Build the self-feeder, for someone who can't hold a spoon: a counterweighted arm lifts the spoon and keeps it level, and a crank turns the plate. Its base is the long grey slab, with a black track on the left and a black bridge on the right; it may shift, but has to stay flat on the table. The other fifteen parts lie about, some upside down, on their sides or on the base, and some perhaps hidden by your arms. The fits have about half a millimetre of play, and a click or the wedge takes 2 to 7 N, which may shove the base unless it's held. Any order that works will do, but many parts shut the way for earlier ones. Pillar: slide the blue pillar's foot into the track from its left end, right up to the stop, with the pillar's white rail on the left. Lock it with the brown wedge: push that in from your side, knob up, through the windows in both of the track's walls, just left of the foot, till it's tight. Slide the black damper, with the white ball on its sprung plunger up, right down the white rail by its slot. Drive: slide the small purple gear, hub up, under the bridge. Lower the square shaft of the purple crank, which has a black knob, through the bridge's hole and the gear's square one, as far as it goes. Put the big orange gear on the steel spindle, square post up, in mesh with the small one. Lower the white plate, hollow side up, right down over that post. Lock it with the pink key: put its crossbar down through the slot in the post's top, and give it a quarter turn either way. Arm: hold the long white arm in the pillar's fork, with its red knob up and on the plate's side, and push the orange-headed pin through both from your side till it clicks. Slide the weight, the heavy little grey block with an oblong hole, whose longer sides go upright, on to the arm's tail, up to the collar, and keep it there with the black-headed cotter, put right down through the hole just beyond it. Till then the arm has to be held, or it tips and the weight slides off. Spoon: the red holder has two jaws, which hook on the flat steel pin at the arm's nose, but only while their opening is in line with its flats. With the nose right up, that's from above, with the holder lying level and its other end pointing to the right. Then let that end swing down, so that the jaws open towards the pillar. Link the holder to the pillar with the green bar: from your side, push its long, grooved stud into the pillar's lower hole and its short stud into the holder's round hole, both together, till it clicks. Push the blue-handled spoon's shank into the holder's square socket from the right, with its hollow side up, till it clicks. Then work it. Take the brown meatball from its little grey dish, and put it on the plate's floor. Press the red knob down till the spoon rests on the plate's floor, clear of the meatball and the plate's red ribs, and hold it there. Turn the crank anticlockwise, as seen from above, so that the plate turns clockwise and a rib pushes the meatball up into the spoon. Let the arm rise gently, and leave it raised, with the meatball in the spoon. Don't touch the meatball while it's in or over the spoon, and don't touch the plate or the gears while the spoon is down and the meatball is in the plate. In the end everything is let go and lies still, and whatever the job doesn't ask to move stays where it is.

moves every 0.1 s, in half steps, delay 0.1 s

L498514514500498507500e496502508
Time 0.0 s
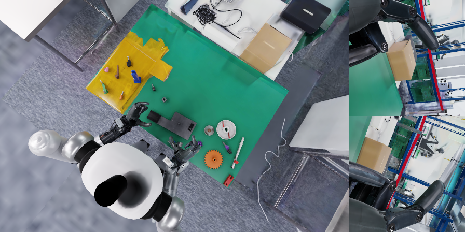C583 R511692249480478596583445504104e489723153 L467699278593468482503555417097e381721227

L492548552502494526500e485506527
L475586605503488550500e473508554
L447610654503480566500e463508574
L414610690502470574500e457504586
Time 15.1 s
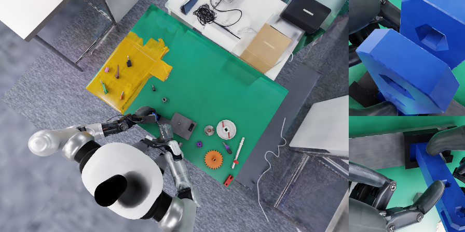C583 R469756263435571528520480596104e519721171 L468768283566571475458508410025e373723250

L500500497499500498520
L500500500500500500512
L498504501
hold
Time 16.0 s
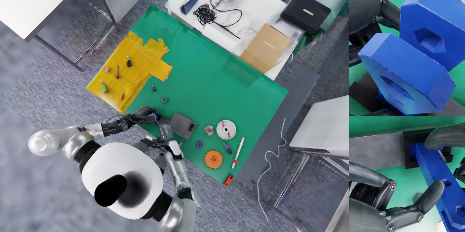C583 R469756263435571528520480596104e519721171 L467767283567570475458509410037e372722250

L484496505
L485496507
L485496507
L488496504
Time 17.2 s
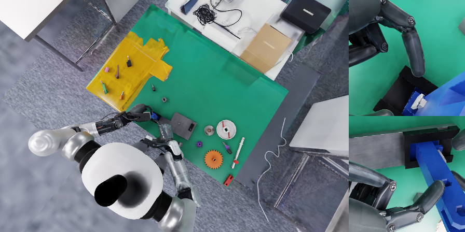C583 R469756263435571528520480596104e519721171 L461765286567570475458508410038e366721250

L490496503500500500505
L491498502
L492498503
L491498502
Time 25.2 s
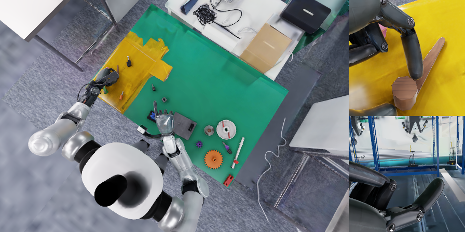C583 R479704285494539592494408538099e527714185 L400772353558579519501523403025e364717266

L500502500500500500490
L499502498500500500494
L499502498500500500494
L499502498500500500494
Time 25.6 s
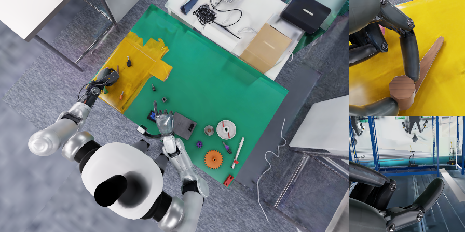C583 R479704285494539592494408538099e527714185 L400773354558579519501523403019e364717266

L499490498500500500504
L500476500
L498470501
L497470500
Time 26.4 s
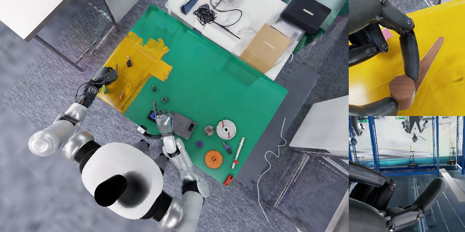C583 R479704285494539592494408538099e527714185 L401765353558579519501523403019e361717264

L497492500
hold
hold
hold
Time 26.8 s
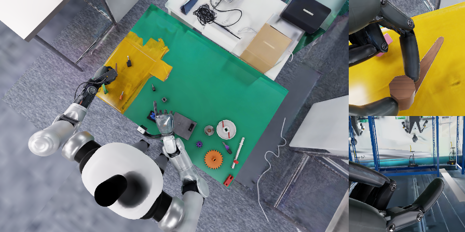C583 R479704285494539592494408538099e527714185 L401764353558579519501523403019e360717263

L510496493503502500500e501502494
L543482474514506495500e506508475
L585462447525512486500e513516452
L616438418533518480500e518520431
L624408399539518472500e521518419
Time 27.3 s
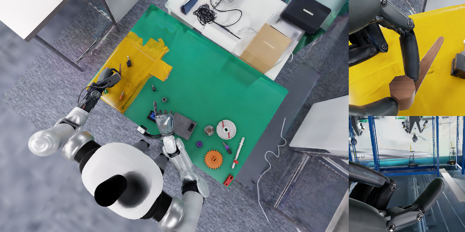C583 R479704285494539592494408538099e527714185 L412757347564572526497536407019e362719256

L617384390543514464500e522512410
L596370389541508461500e522506410
L567370400535502463500e519500420
L539388422528498471500e516498435
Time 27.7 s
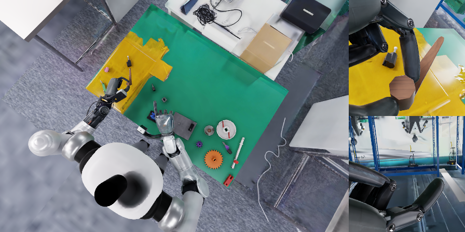C583 R479704285494539592494408538099e527714185 L433733326581545539503562422019e366721240

L519428453518498481500e511496459
L507472480507500492500e505498484
L501496494
hold
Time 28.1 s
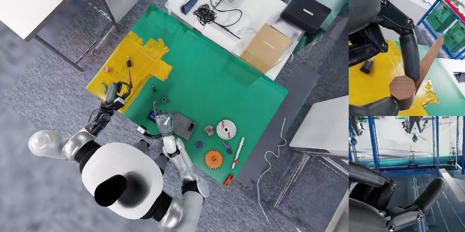C583 R479704285494539592494408538098e527714185 L437720318585531544511570429019e368721232

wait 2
L513526480494504505500e500498490
L536594425475514524500e491492469
L556670349456526544500e481482442
L552704279447536556500e474472427
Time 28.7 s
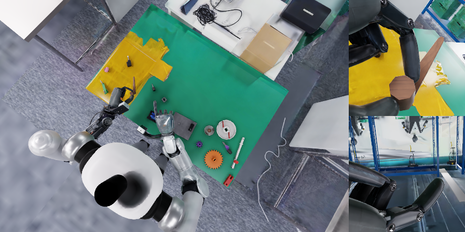C583 R479704285494539592494408538098e527714185 L442733308582545534498562422019e366719228

L532688243448540557500e473466425
L512640259457536548500e477466434
L499580334473524531500e486476458
L498530428489510511500e494490482
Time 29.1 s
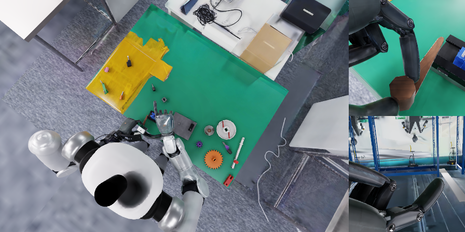C583 R479704285494539592494408538098e527714185 L447766262563577495460527412019e362714216

L499506486
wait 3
L501502502
L502506503
L505508506
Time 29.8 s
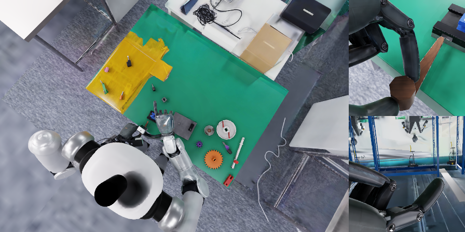C583 R479704285494539592494408538098e527714185 L447769256560579491457523413019e361713214

L503504508502498499500
L503504508
L502506506
L503506508
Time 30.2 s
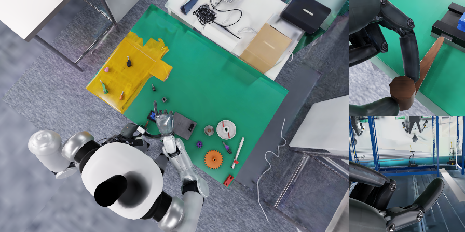C583 R479704285494539592494408538098e527714185 L448770257561579491457523413019e362714215

L505506506500500497500
L504502505
hold
hold
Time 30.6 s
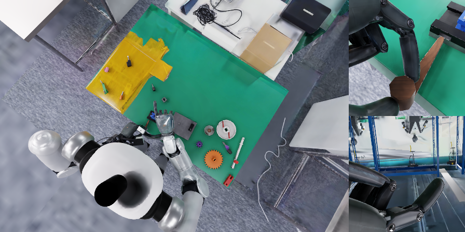C583 R479704285494539592494408538098e527714185 L448771258562578491458524413019e363714215

hold
L501500504
L503500508501500502500
L505500509
L505500509500500503500
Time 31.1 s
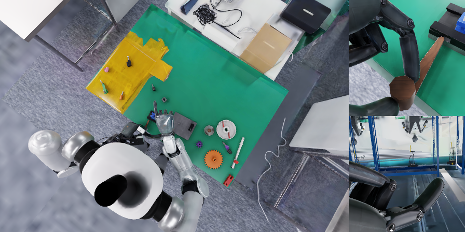C583 R479704285494539592494408538098e527714185 L449771259561579492458524413019e363714216

L503500508
L503500508500500503500
L508500517
L510500523
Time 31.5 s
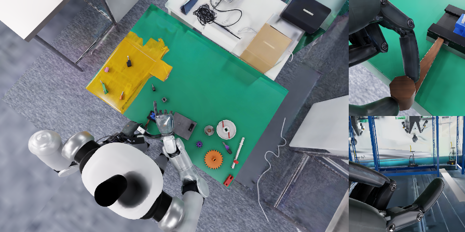C583 R479704285494539592494408538098e527714185 L449771261560579491457523413019e364715217

L508500517
L507500515
L508500517e501508522
L509500518e500508523
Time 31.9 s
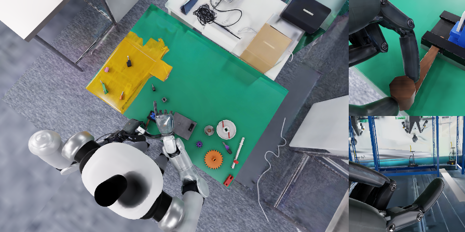C583 R479704285494539592494408538098e527714185 L451771264560580491457523412019e365716219

L509500515
L508500514
L507500512
L505500514
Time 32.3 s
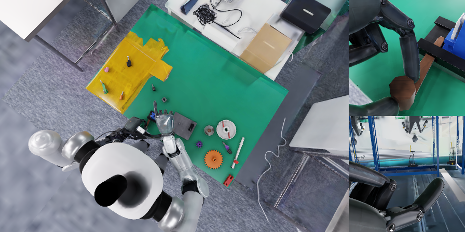C583 R479704285494539592494408538098e527714185 L453771267560580491457523413018e366718222

L503500510
L503500508
L505500509
L503500510
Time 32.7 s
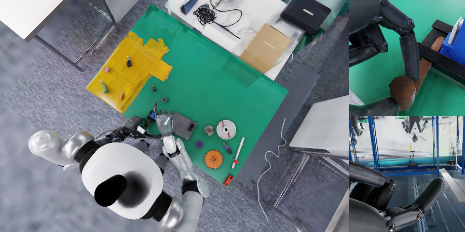C583 R479704285494539592494408538098e527714185 L454771269560580491457523413018e367718223

L503500510
L505500509
L505500509
L503500508
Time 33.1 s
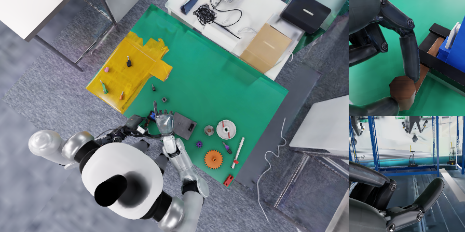C583 R479704285494539592494408538098e527714185 L454771270560580491457523413018e368719225

L503500508
L503500508
L503500508
L505500509
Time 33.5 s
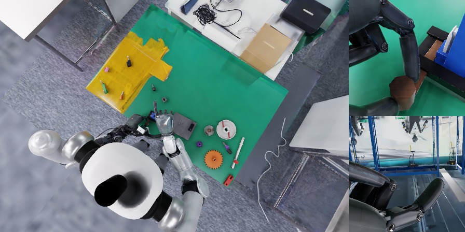C583 R479704285494539592494408538098e527714185 L455771272560580491457523413018e368719226

L505500509
L505500509
L502500506
hold
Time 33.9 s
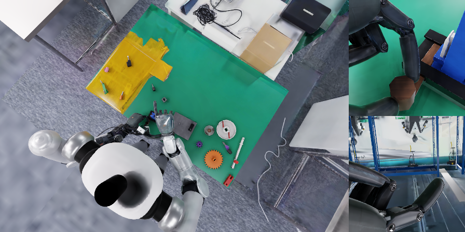C583 R479704285494539592494408538098e527714185 L456771273560580491457523413018e369720226

hold
hold
L500500500500500500514
L500500500500500500513
L500500500500500500506
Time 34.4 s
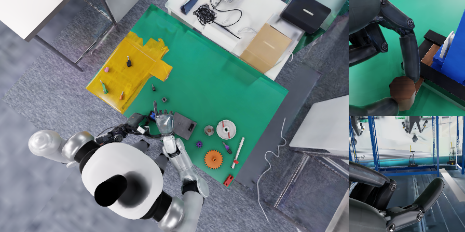C583 R479704285494539592494408538098e527714185 L456771273560580491457523413021e369720227

hold
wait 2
L497496502492498503508
L494492505483494508508
L493490508482494509511
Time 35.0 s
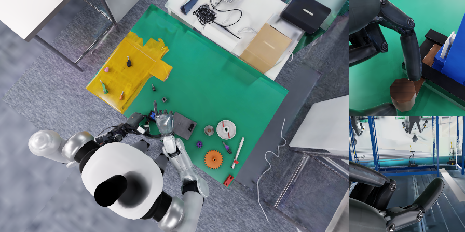C583 R479704285494539592494408538098e527714185 L455771274558580489458518411027e369720227

L492490506482494509509
L499492511484500499524
L506492518490508490521
L504498515497506492512
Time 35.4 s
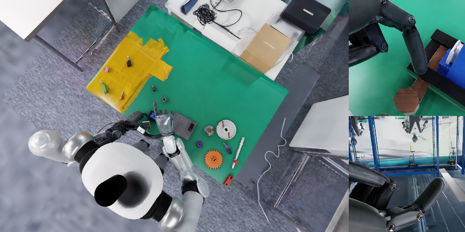C583 R479704285494539592494408538098e527714185 L455769275556580480459506409044e369720227

L504498515498506494522
L505498514494508492521
L503498518495506494512
L503500513495506494522
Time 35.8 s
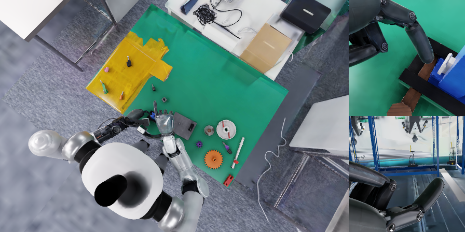C583 R479704285494539592494408538098e527714185 L456768278560575474455505411070e369721232

L503498513494508492521
L502498516495506494512
L501498512498504494500
L504500502500508497500
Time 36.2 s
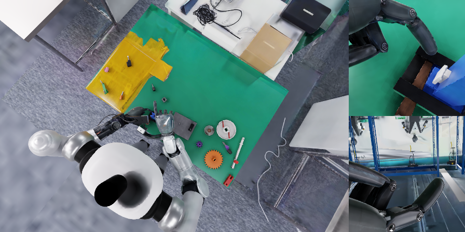C583 R479704285494539592494408538098e527714185 L457768281563571469451504413089e369722236

L508502497500512500500
L509502495500514500500
L509502495500512500500
L506500495500510500500
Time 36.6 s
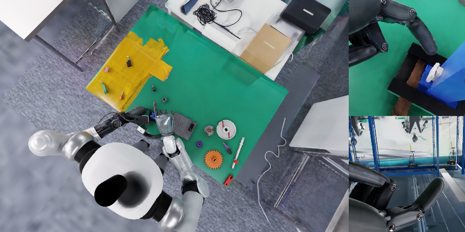C583 R479704285494539592494408538098e527714185 L458768281561571464445505417089e369722239

L506500495502510499500
L506502495502512499500
L508502494500512500500
L509500495500512500500
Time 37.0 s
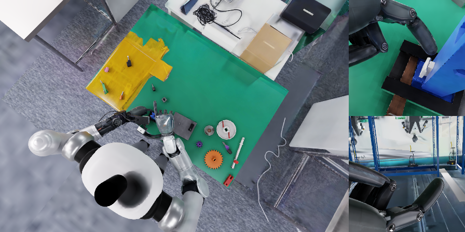C583 R479704285494539592494408538098e527714185 L459768280558571460439505421089e370722242

L509500495500512500500
L504502499503510500496
L503502500502506499500
L500502500502506499493
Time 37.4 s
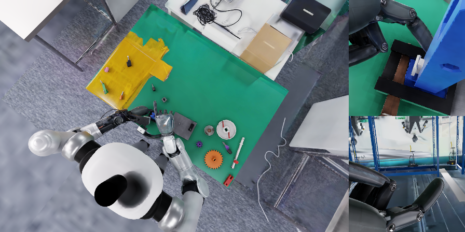C583 R479704285494539592494408538098e527714185 L461768280556571457434506425089e370722245

L500502500502506499494
L501502502502506499492
L501502502502506499495
L500502500502504499487
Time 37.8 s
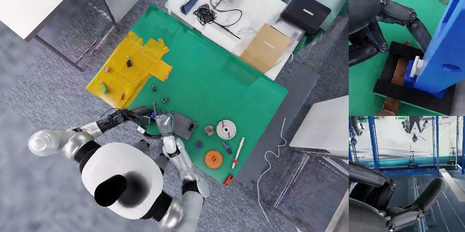C583 R479704285494539592494408538098e527714185 L461768280555570455432508428080e371722247

L499502498501502502489
L499502498501502502494
L499502498500502500494
L499502498500500500495
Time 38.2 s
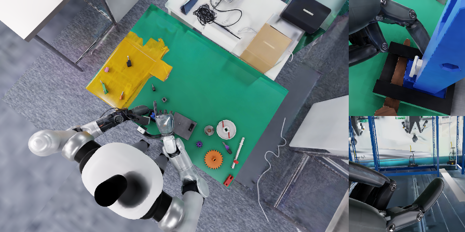C583 R479704285494539592494408538098e527714185 L461768280555571455431508428075e371722247

L499502498500500500505
hold
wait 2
L500502500500500500520
L500502500500500500520
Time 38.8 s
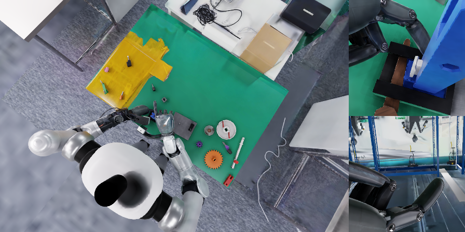C583 R479704285494539592494408538098e527714185 L461768280555570455431508429076e371722248

L500500500500500500510
hold
hold
hold
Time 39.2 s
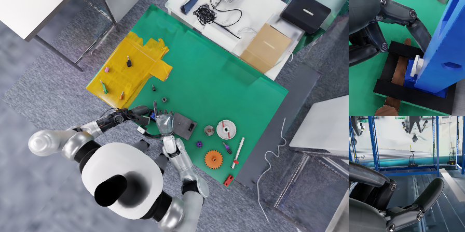C583 R479704285494539592494408538098e527714185 L461768280555571455430508429085e370722247

L491494505500496500500
L483488511500492500500
L485492509498494501500
L486494508498494501500
L485494509500492500500
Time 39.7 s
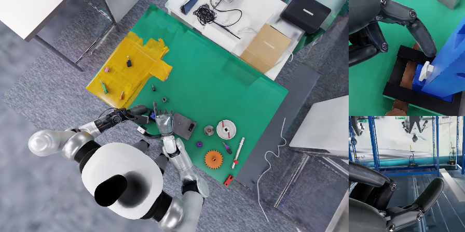C583 R479704285494539592494408538098e527714185 L459767281556570457433508426085e368722246

L486494508500492500500
L486494508500494500500
L486494508500494500500
L485496509500494503500
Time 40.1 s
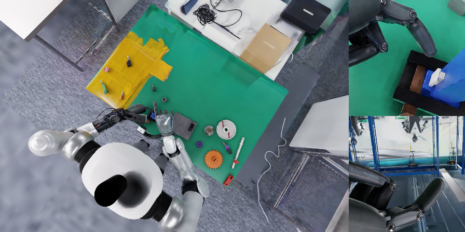C583 R479704285494539592494408538098e527714185 L456765283558570459437508423085e367722245

L489496506498494501500
L495486504
L498476501
L500480503
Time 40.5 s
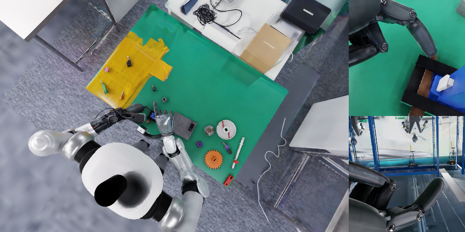C583 R479704285494539592494408538098e527714185 L455763284559570460439507421085e365721244

L498482501
L498476501
L498480501
L498494501
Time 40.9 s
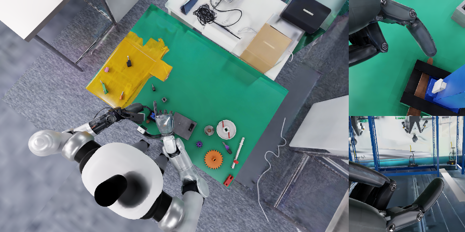C583 R479704285494539592494408538098e527714185 L455759284559570460439507421085e364721243

hold
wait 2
L493508523505498504500e505502509
L479524581514490515500e516504531
L461536659524478527500e531506560
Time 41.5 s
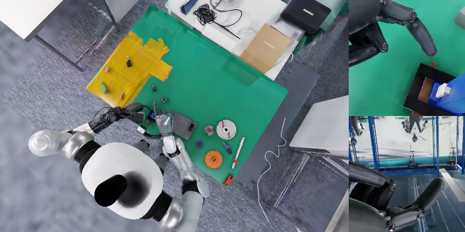C583 R479704285494539592494408538098e527714185 L453760287558573463440507420085e365721245

L437534720530468535500e545502584
L413518748529460538500e551496597
L396498746524456537500e555486601
L394482717516456531500e553478598
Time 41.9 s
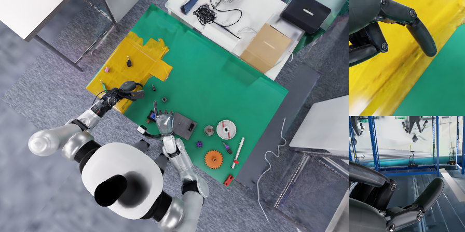C583 R479704285494539592494408538098e527714185 L438767330541591490458509410085e373721260

L404476674509460521500e546472586
L427476622503468513500e534474567
L458482570500482507500e522482541
L485490529500492503500e511492517
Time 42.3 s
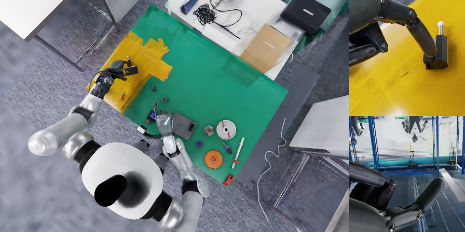C583 R479704285494539592494408538098e527714185 L420764361527596504480509403085e381716275

L499496508
hold
hold
hold
